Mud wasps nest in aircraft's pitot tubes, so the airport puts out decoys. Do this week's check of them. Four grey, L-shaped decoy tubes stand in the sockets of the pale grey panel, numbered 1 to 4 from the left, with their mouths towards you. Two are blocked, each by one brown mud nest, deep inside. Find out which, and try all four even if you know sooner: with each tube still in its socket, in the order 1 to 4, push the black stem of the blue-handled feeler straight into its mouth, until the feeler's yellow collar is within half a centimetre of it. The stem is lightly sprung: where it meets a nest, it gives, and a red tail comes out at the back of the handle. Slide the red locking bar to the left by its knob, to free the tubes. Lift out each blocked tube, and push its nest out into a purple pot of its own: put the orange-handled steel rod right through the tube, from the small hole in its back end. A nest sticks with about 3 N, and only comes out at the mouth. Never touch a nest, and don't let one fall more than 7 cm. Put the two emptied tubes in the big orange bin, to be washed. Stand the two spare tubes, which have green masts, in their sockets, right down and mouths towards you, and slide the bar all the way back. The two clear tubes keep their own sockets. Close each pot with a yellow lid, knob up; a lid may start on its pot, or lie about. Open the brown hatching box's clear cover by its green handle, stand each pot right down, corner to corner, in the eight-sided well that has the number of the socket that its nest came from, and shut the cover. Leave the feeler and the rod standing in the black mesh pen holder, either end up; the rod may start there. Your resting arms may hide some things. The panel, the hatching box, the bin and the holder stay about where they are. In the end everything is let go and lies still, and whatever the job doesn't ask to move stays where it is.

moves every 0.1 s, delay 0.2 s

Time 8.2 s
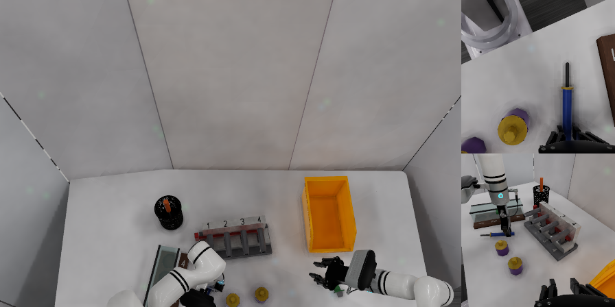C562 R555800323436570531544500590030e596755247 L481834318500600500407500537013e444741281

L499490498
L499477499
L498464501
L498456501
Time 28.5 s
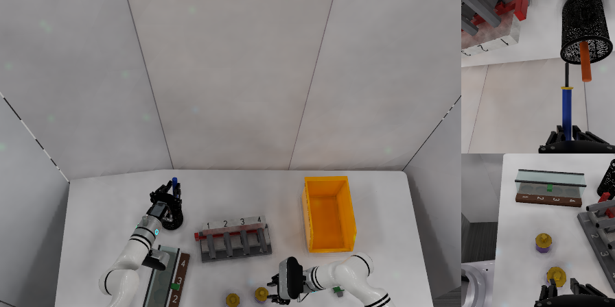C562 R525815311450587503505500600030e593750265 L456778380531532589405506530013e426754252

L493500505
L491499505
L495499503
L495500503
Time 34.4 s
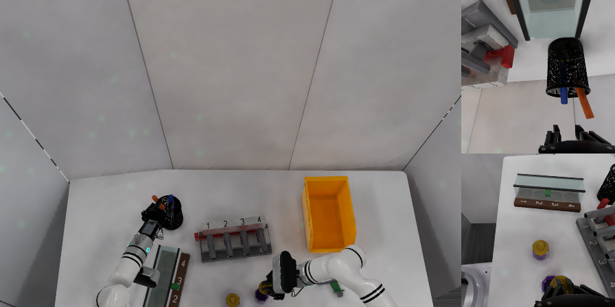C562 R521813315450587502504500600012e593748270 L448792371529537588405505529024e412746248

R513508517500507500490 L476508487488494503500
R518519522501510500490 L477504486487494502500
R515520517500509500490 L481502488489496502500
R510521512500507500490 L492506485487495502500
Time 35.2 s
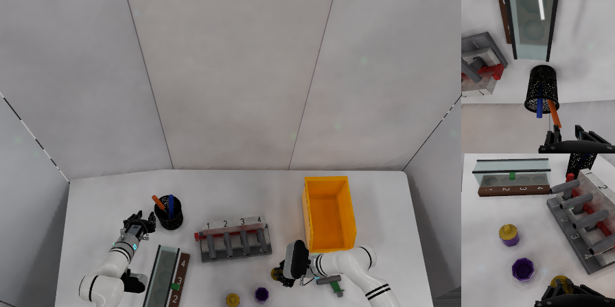C562 R531824326452587511522500598012e593749269 L436794361512566574401506511024e416749248

R497508501 L522508493491497502500
R497509501 L527513491487494502500
R499508499 L529510494489496501500
R498503499 L526510496490496501500
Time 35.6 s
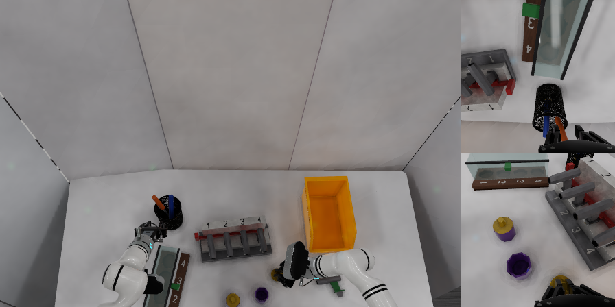C562 R532830327452587511523500597012e591749269 L444799356505578562400505501024e422750257

L529514495488495501500
L532512496489496501500
R500500500500500500515 L532511496490496501500e520485530
R500500500500500500515 L533513495489496501500e521482530
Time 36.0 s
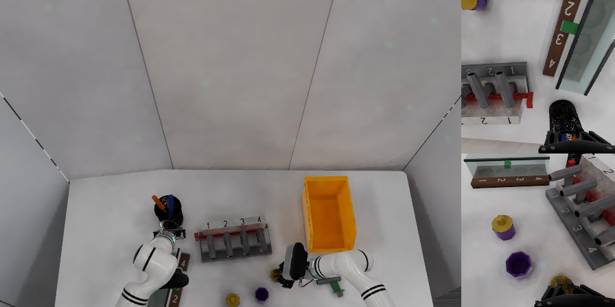C562 R531831327452587511523500597012e590750269 L455804353499587549400503493024e432748269

R500500500500500500512 L525509498492498502500
L521508499497499501500
L520512498
R500492500 L513516502e503496505
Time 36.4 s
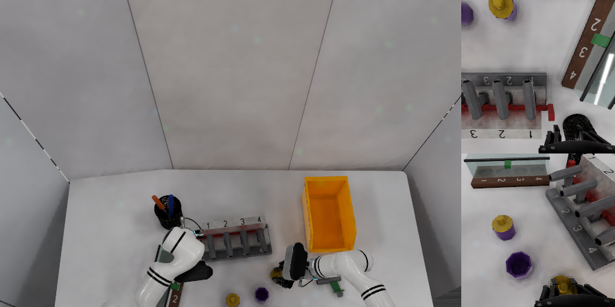C562 R531831327452587511523500597025e590750269 L466808352496593538401501488024e440743279

R500485500 L506518505e498493506
R501489501 L498510506
R504491500 L499506504
R504488500 L500505503
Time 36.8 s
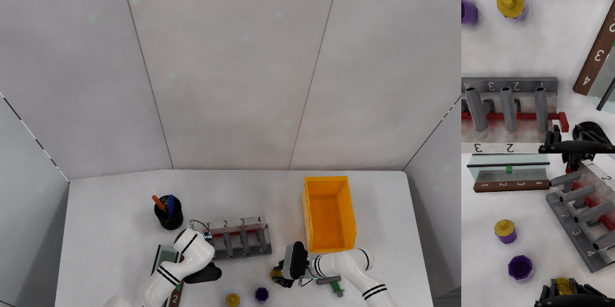C562 R531828327451587511522500597025e591749269 L471815353496593537401500488024e442742280

R503488501 L500506502
R502490500 L500505502e498495504
R502492500 L500504502e497495504
R502493500 L498502503
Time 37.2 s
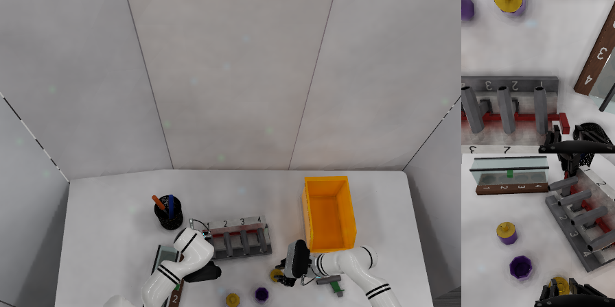C562 R532824327452587511522500597025e593749269 L471817354496593537401501487024e443742281

R502493500 L499503502
R502492500 L500503501
R502493500 L500503501
R501496500 L501502501
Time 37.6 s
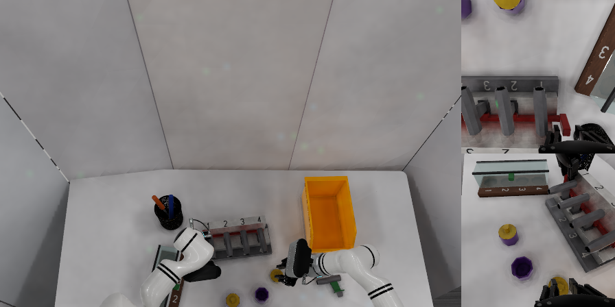C562 R532822326452587511522500597025e594748269 L470818354496593537401500487024e442741281

R501498500
hold
hold
hold
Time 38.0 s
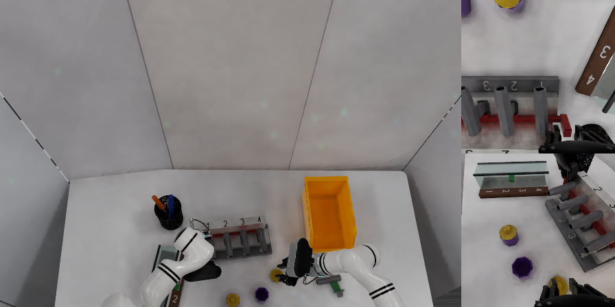C562 R533820326452587511522500597025e594748269 L470819355496593537401501487024e442741281

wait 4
R487497493500494500500 L500500500500500500476
R474495485500488500500 L500500500500500500476
R474495485500489501500 L500500500500500500488
R475496485500489501500 L500500500500500500489
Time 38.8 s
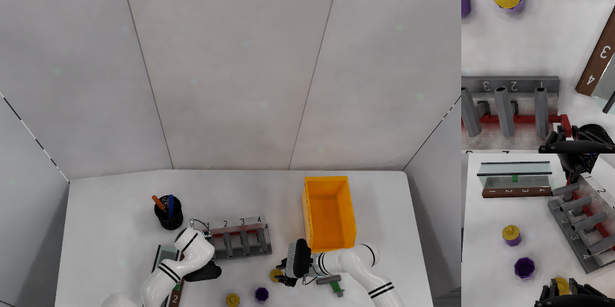C562 R530820325451587509518500598025e594748270 L470819355496593537401500488012e442741281

R472496483500486500500 L500500500500500500489
R475496485500489500500 L500500500500500500489
R476496486500489500500 L495500499
R473495482500487500500 L490500499e489497500
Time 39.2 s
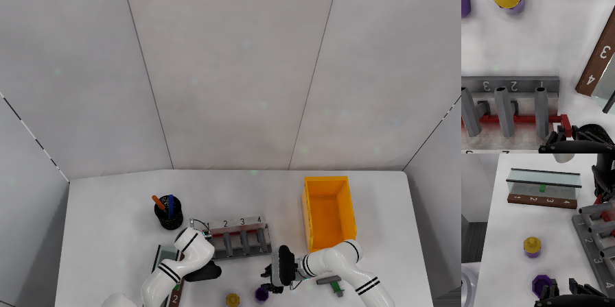C562 R519818318450586500501500600025e589747273 L470819355496593537401500488012e442741281

R476495485500489500500 L490500499e489496500
R476496485500489500500 L489500498
R473496483500487500500 L488500498
R475496485500489500500 L489500498
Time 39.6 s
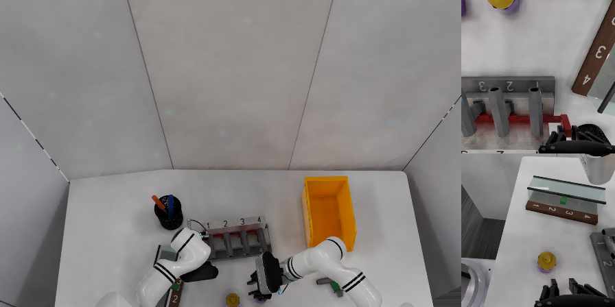C562 R510816313450587493485500599025e584746277 L468819354496593537401500488012e440740281

R488498493500495500500 L491500499
R497500498 L492500499
Re503496504 L494500499
Re503496504 L497500499
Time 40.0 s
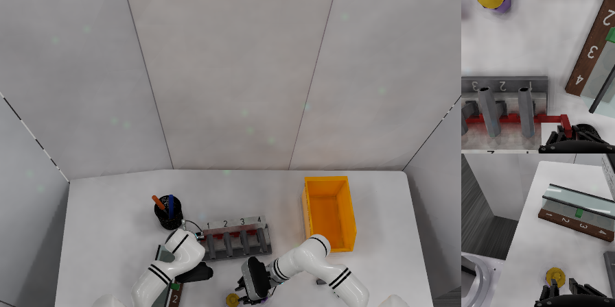C562 R503814309451586487475500597025e579745280 L465819354496593537401500488012e437740280

L498500499500500500514
L498500499500500500512
L498500500500500500509
hold
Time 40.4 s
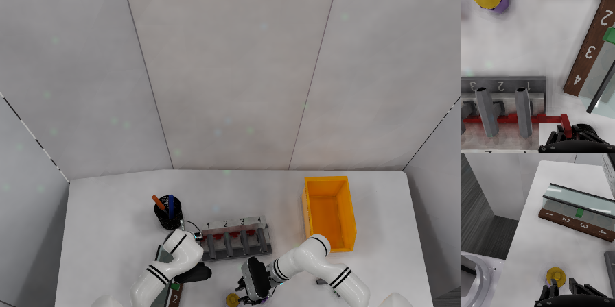C562 R503814308451586487474500597025e580744281 L464819354496593537401501488017e437740280

hold
hold
hold
hold
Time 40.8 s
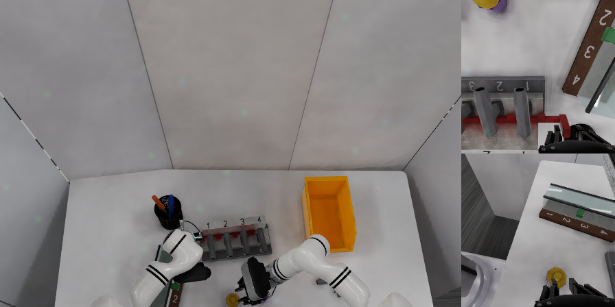C562 R503814308452586487474500597025e580744281 L464819354496593537401500488022e436740280

hold
L502494497
L503487495
L502485494
L499487495
L499490495
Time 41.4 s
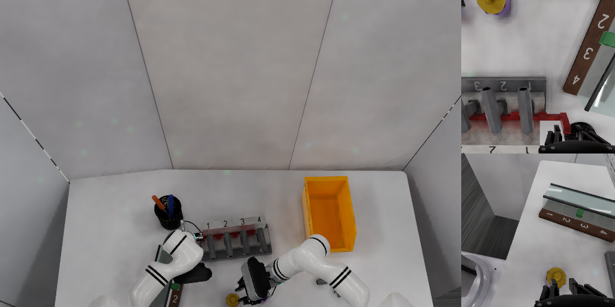C562 R503814308452586487474500597025e580744281 L465815352496593538401501488022e435740280

L499492496
Re504495504 L500494497
Re505495504 L500494498
L500494497
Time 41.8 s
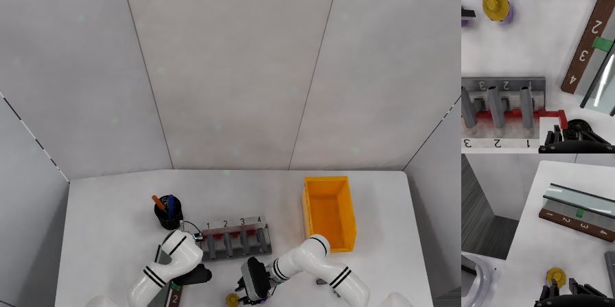C562 R503815308452586487474500597025e580744281 L465811351496593538401501488022e434739280

L500494498
L500494498
L500497498
L500499499
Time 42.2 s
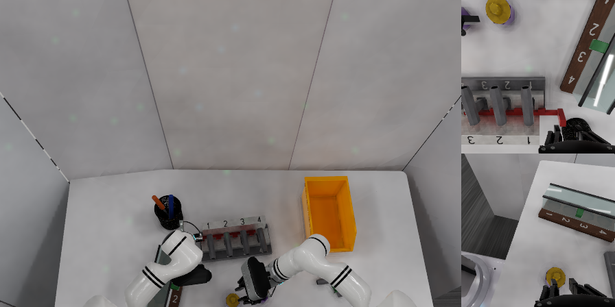C562 R503814309451586487474500597025e581743282 L465809350496593537401501488022e433739280

hold
hold
hold
R494510498
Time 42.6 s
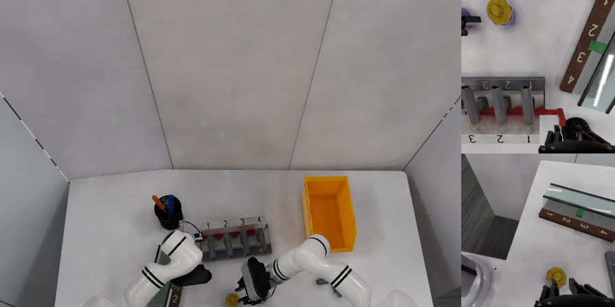C562 R503815308452586487474500597026e580743282 L465808350496593537401501488022e433739280

R488520496
R486521494
R487518495
R491512497
R495507498
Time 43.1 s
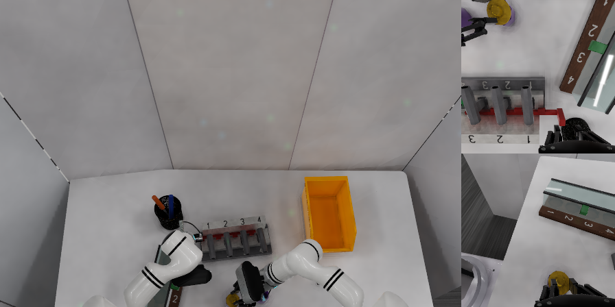C562 R499822307452587487475500597025e577744281 L465808349496593537401501488022e433739280

R497503499500499500474e500496504
R499501499500499500474e502496505
R500499501501500500486
R500500501501500500487
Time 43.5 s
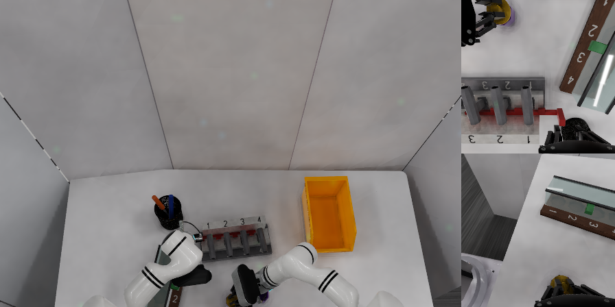C562 R497824306452586486474501597013e575744281 L465809349496593537401501488022e433739280

R499500500500499500487
R500500500500500500487
R499491499
R500485499
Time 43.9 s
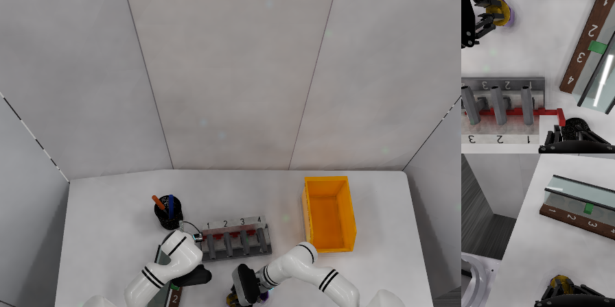C562 R497824307452587487474500597013e576744282 L465809349496593537401501488022e433739280

R501475501
R501467501
R500479502
R502495501
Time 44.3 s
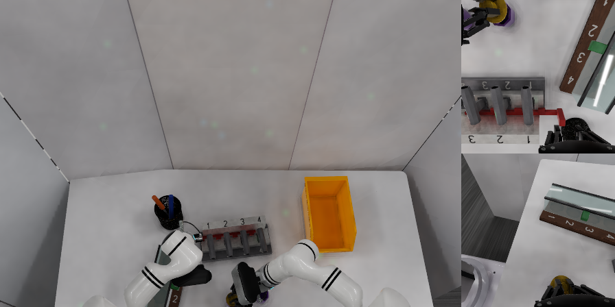C562 R497816306452587487475500597013e577743283 L465809349496593537401501488022e433739280

hold
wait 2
R507499486500495500490
R513498473500490500490
R513499472499490499490
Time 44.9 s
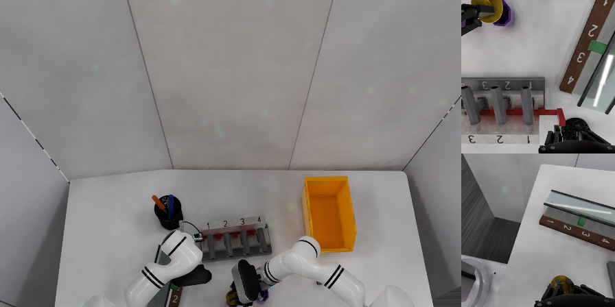C562 R497813306452586487473500596013e579741284 L465809349496593537401501488022e433739280

R512509476500490500490
R511518475500488500490
R510519479499491500490
R505520485499493500490
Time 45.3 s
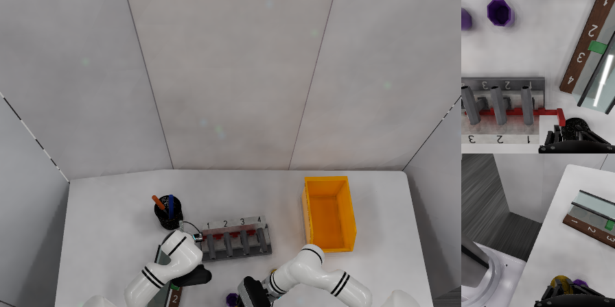C562 R502815295455587479458499591013e583743281 L465809349496593537401501488022e433739280

R504525488500493500490
R502524491500496500490
R501522494
R500518497
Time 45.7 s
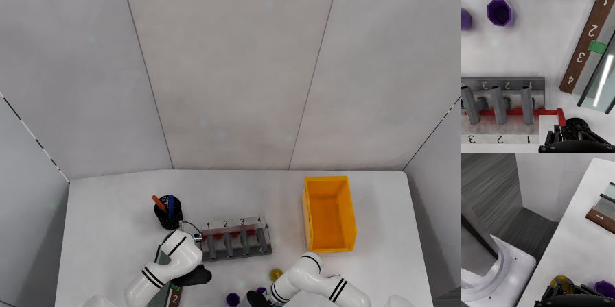C562 R505824289458587474448500585013e582745279 L465809349496593537401501488022e433739280

R499516498
R498509499
R499503499e500497504
R499500500500500501514e501496504
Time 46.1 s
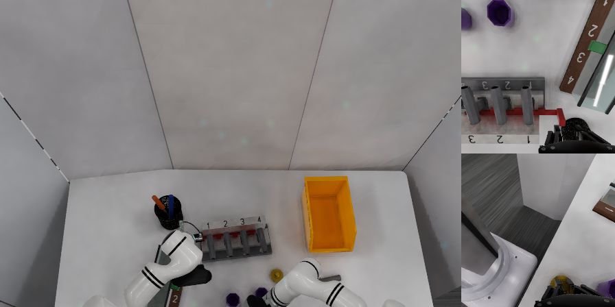C562 R506831288458587474447500585013e581747277 L465809349496593537401501488022e433739280

R500500503500500500514
R500500502500500500512
hold
hold
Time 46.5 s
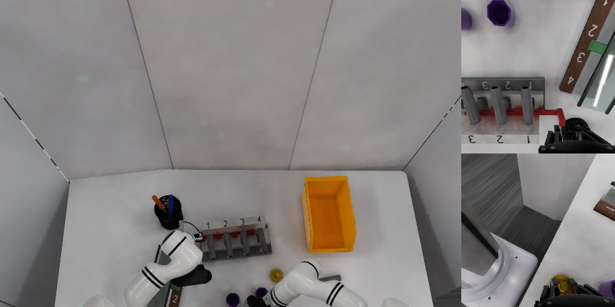C562 R506832288458587474448500585025e581747278 L465809349496593537401501488022e433739280

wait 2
R500493500
R501485500
R503474502
R506466505
